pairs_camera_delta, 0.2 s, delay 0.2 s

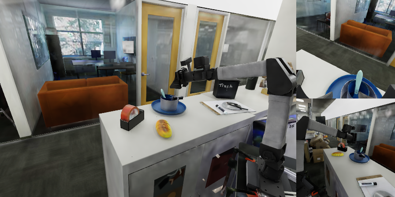R 155 -78 867, -77 1 64, 58 -42 70, 50. Camera 434, 2 -93 -37

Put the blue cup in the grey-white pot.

position x=+0 y=+6 z=+3 rotation rx=-1.0 ry=+0.2 rz=-0.6 grip=-1
